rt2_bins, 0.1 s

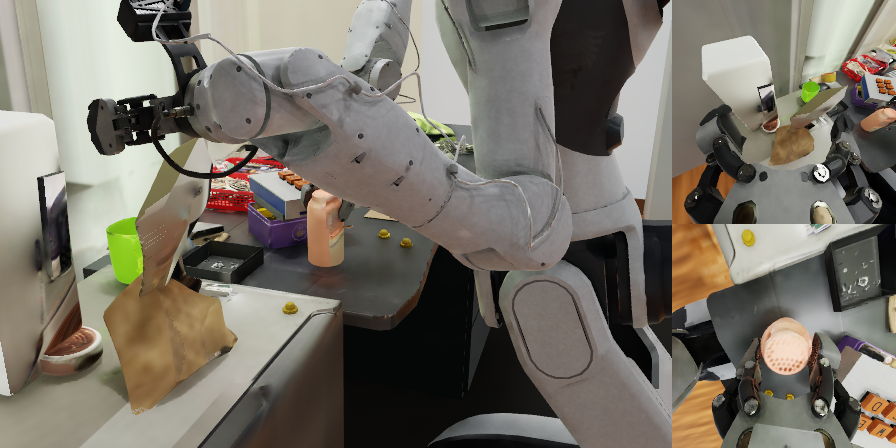R 318 26 110, 13 48 -87, 97 -26 0, 67. L 361 445 356, 89 -39 -25, -40 -92 -1, 120. Camera -169 1136 543, 36 -86 -35, -92 -39 -1

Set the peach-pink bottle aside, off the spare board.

0 128 128 126 128 128 128 137 128 128 128 128 128 128 0
